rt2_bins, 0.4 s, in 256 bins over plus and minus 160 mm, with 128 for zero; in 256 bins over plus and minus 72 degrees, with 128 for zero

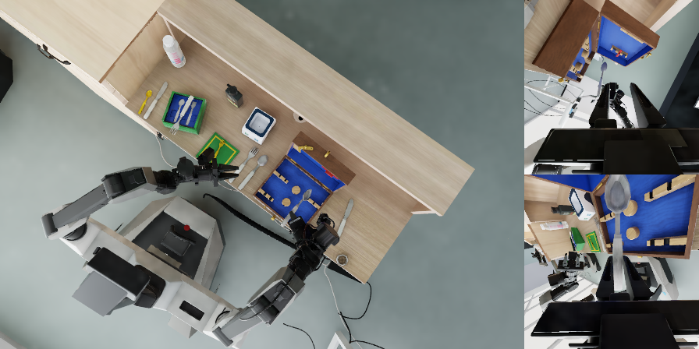R 425 -324 173, 44 57 -70, -29 -64 -71, 15. L 453 -79 176, 57 -81 -12, 45 19 87, 33. Camera 355 -239 1499, 10 6 -99, 51 -86 0

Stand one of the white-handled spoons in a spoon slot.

0 141 215 136 165 144 140 255 127 126 126 127 129 127 175
